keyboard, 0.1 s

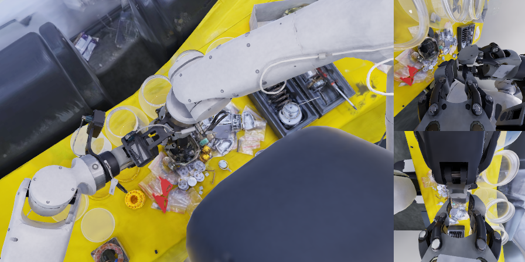R -76 778 123, -33 92 -22, -55 0 83, 39. L -97 768 111, 71 53 47, 45 -85 29, 17. Camera 979, 0 98 17, 100 0 0

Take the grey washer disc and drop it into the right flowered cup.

R> x39 L> f1 x17
